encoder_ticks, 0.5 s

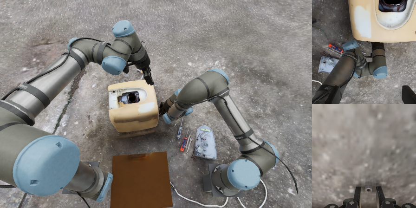R joints -56 -160 -96 -2 117 113, 535 -40 15, -11 45 -88, -97 -24 0, 24. L joints -108 -91 -97 -72 73 239, 448 23 591, 6 -30 -95, 98 21 0, 87. Camera -109 -5 1257, 51 0 -86, 2 -100 1
1412,227,951,2028,3378,3333,24,821,1007,939,1228,2878,4763,87

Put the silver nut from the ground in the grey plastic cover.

1408,235,949,2014,3384,3324,0,821,1007,939,1228,2878,4763,88
